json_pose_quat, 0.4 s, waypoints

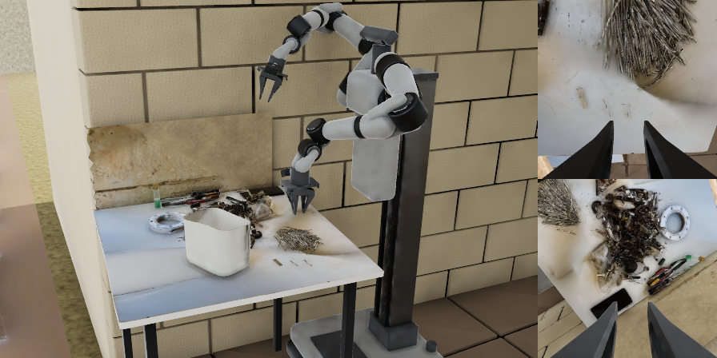R 319 -153 425, 37 8 -93, 84 -47 29, 26. L 322 142 141, -1 -3 -100, -100 3 1, 26. Camera 986 1619 832, -34 -88 -34, -93 36 0
{"right": {"position": [0.319, -0.153, 0.425], "rotation": [0.063, 0.836, 0.513, 0.182], "gripper": 0.026}, "left": {"position": [0.322, 0.142, 0.141], "rotation": [0.012, 0.696, -0.718, 0.007], "gripper": 0.026}}

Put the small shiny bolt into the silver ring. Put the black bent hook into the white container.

{"right": {"position": [0.411, -0.166, 0.308], "rotation": [0.029, 0.714, 0.694, 0.093]}, "left": {"position": [0.341, 0.107, 0.123], "rotation": [0.024, 0.689, -0.724, 0.022]}}
